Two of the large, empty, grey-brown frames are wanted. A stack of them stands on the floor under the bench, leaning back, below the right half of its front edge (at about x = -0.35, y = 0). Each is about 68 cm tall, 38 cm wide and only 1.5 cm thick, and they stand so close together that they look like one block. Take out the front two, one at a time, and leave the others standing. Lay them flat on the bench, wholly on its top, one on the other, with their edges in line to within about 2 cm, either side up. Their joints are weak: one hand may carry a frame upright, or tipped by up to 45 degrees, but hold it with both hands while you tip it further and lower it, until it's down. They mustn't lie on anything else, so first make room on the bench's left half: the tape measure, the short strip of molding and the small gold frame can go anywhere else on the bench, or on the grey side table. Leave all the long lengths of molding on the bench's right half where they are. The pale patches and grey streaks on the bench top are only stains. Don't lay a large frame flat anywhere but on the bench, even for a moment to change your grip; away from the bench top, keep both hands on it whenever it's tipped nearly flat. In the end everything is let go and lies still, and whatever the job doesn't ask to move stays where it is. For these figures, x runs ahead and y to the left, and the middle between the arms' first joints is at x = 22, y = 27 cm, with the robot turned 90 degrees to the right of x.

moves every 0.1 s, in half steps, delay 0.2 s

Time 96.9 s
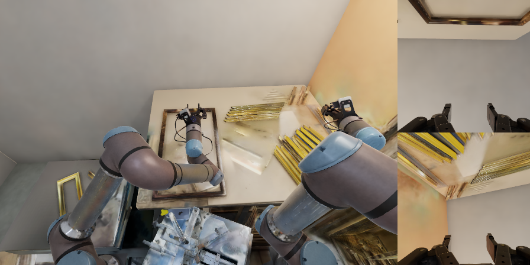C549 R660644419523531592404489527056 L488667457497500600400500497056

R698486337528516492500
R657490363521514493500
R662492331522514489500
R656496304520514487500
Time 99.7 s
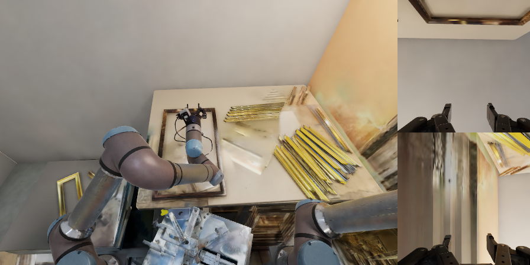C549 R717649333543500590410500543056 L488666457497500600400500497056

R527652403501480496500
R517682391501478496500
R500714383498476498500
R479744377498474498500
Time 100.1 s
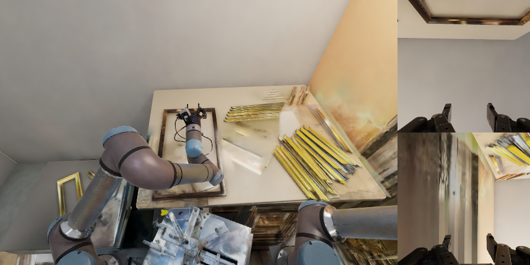C549 R721662325537499593407501537056 L488666457497500600400500497056

R476696405498480498500
R456716406498480498500
R435738411496478499500
R442692430498482500500
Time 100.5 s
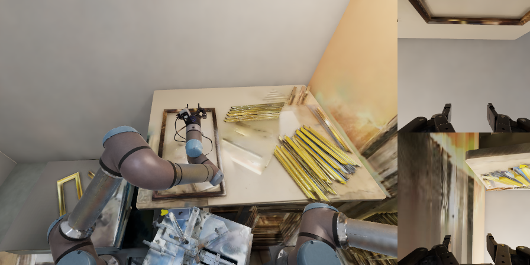C549 R720690310527499596404502527056 L488666457497500600400500497056

R420724431496480499500
R395750435494478499500
R410704452496482499500
R385734456494480501500
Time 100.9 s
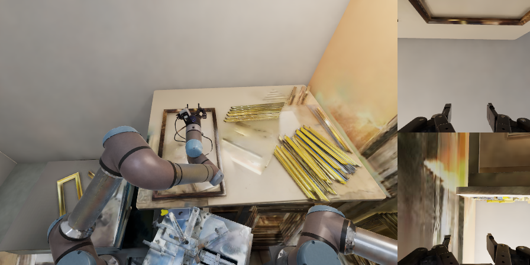C549 R711716300519500598402503519056 L488666457497500600400500497056

R363754468494480501500
R386704478496484501500
R362726489494482501500
R345736504493480503500
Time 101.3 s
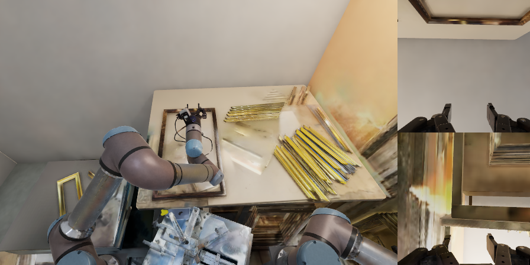C549 R698745295511503599401503511056 L488666457497500600400500497056

R373688507494484501500
R357700520493482503500
R347702533493482503500
R378658529493486503500
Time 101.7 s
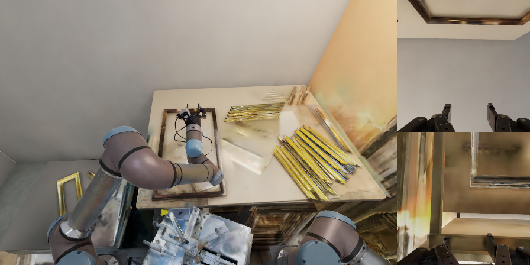C549 R681771295503505600400503503056 L488666457497500600400500497056

R370664540493486503500
R369658548493486503500
R368654556493486503500
R373642559493488503500
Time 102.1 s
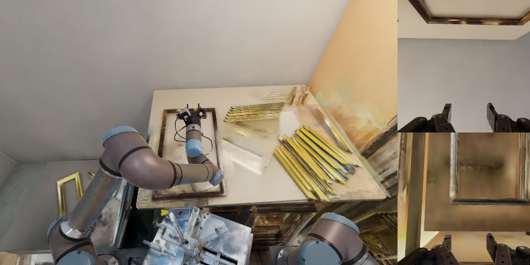C549 R665792299497508600400502497056 L488666457497500600400500497056

R392618554495490503500
R421586542496492501500
R449554528
R471530518
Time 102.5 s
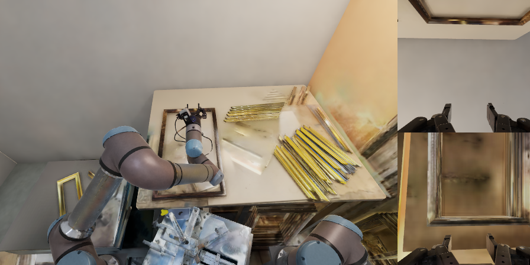C549 R651808305492511599400500492056 L488666457497500600400500497056

R487514508
R493506505
R498500502
hold
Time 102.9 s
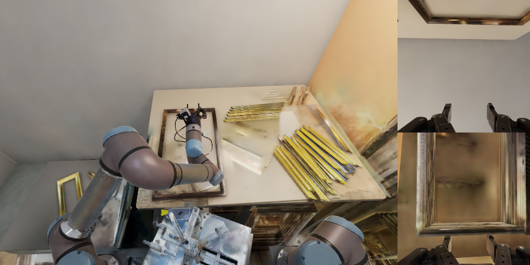C549 R647812307490512599400500490056 L488666457497500600400500497056

R502496498
R502496498
R502496498
R502496498
R503498496
R503498496
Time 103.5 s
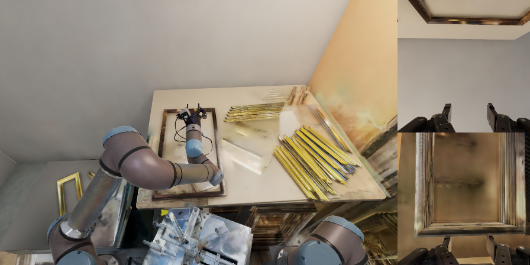C549 R647812308490511599400500490056 L488666457497500600400500497056

hold
hold
hold
hold
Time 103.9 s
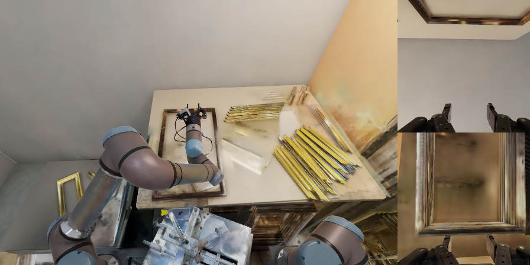C549 R647812307490511599400500490056 L488666457497500600400500497056

hold
R507512507
R529536521500502502500
R562572542498506502500
R594606571498508502500
R622630602498512502500
R635640631500512500500
R634632653502514500500
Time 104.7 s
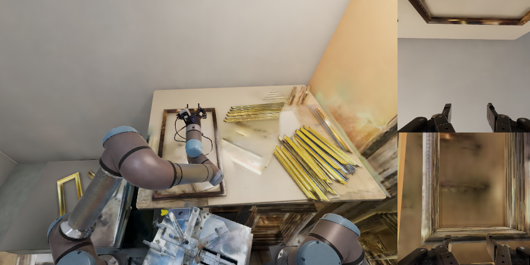C549 R654819311492512599400500492056 L488666457497500600400500497056

R620614663504512501500
R597588655506512499500
R567560626506508499500
R541536587504506501500
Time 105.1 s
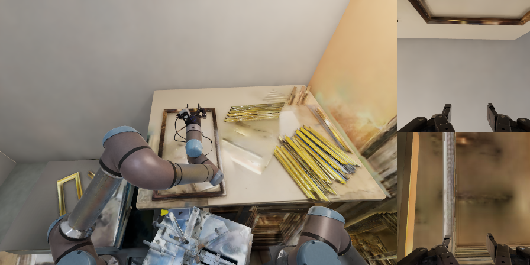C549 R670835327498512599400500498056 L488666457497500600400500497056

R520520554
R508510530
R502506514
R499504508
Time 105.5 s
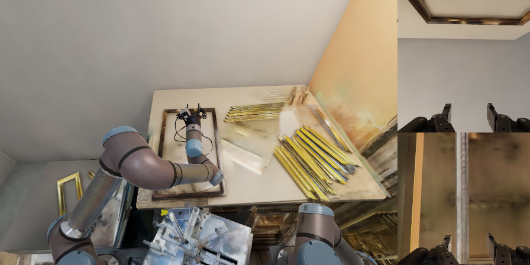C549 R677841339501510599400500501056 L488666457497500600400500497056

R497502504
hold
hold
hold
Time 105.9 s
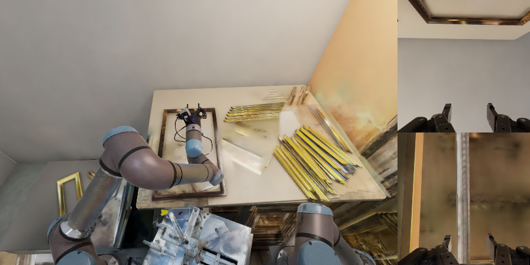C549 R677841341501510599400500501056 L488666457497500600400500497056

hold
R502500502
R503500507
R509502518
R512502528
R515504535
R514504541
R512504542
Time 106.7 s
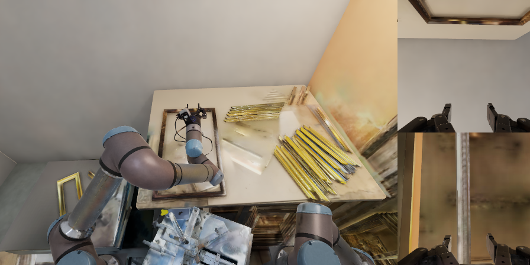C549 R678841342501510599400499501056 L488666457497500600400500497056

R509504544
R506504539
R504504537
R504504529
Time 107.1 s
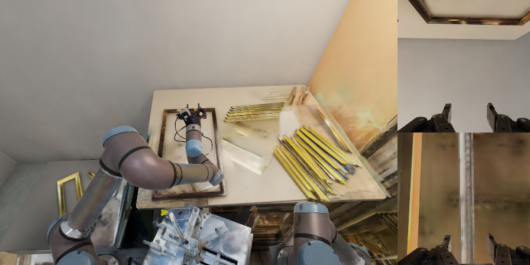C549 R679842348501510599400499501056 L488666457497500600400500497056

R503502523
R502502514500500498460
R500500510500500498460
R501500506500500498460
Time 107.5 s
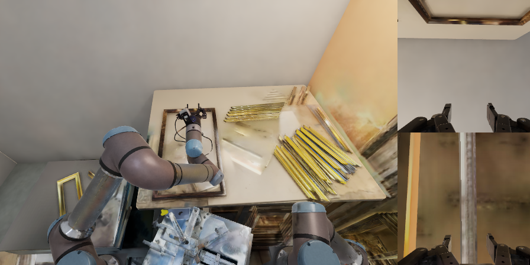C549 R679842351501510599400499501056 L488666457497500600400500497056

hold
R502500502500500500460
R502500500500500500470
R502500500500500500473
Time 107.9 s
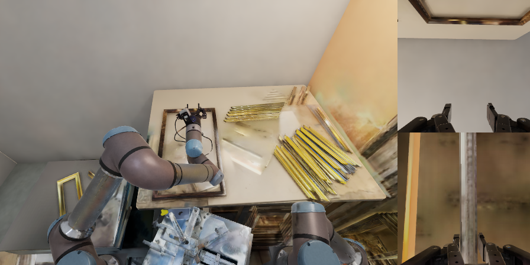C549 R679842352501510599400500501027 L488666457497500600400500497056

R500500500500500500473
R500500500500500500473
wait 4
R501496496
R501492492
R500486484
R504478476
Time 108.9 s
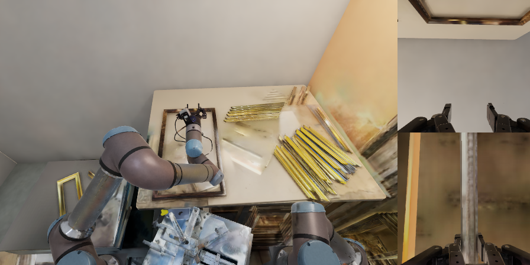C549 R679842352501510599400500501027 L488666457497500600400500497056

R505474468
R506472464
R506472462
R508472461502500500490
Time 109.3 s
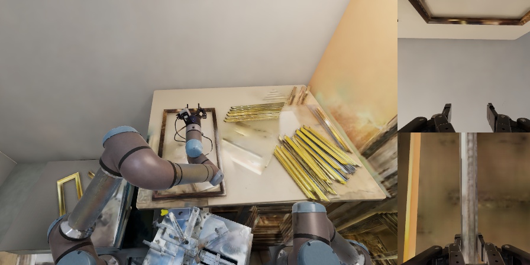C549 R679840349501510599400500501027 L488666457497500600400500497056

R508472461
R508472461
R508474465
R507478469
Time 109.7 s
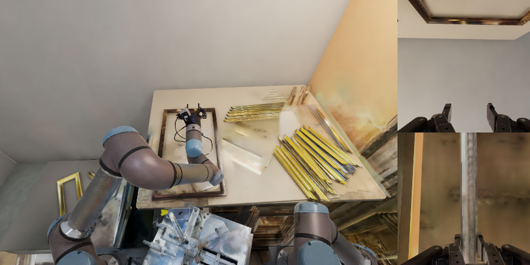C549 R679837345501510600400500501027 L488666457497500600400500497056

R505484479
R504488485
R504492490
R503494494
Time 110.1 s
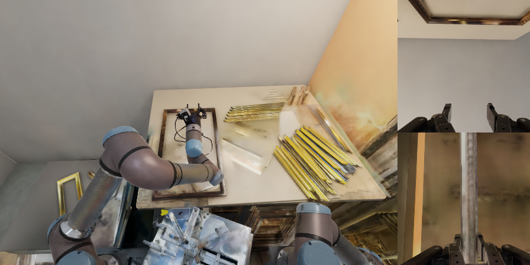C549 R680835341501509600400500501027 L488666457497500600400500497056

R503496496
R503498496
R503498496
hold
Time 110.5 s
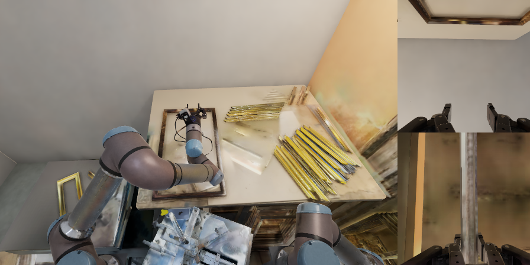C549 R680834341501509600400500501027 L488666457497500600400500497056

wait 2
R506496499
R524482492
R551460482502500500490
R586432467
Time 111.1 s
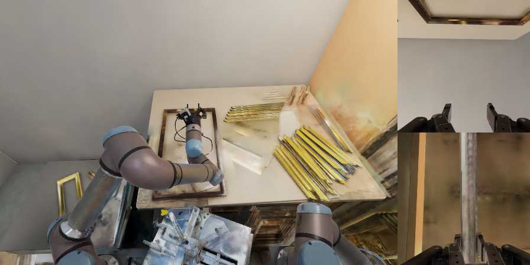C549 R681834340501509600400500501027 L488666457497500600400500497056

R623398454
R657362442504500499490
R684324434
R650354447
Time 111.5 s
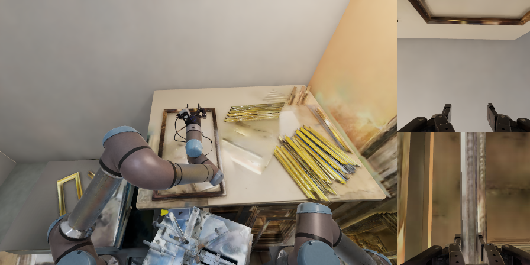C549 R692825336501509600400499501027 L488666457497500600400500497056

R663322443
R675288440
R641324453
R658278448502500500490
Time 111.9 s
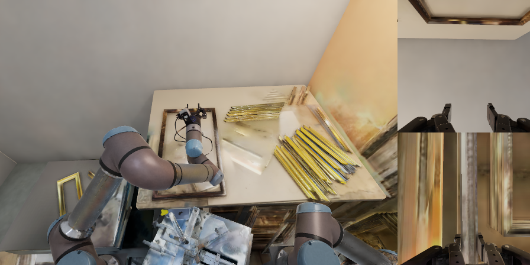C549 R712805328501507600400500501027 L488666457497500600400500497056

R615332463
R634280460
R600328471
R619266466502500500490
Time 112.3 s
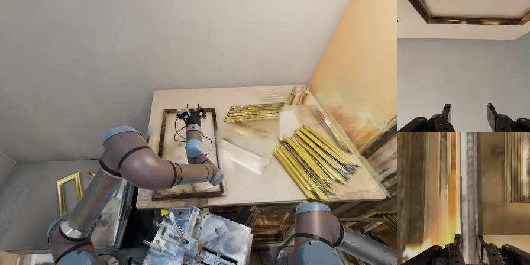C549 R730781322501507600400500501027 L488666457497500600400500497056

R589316475
R603252474504500499490
R578306482
R588240481
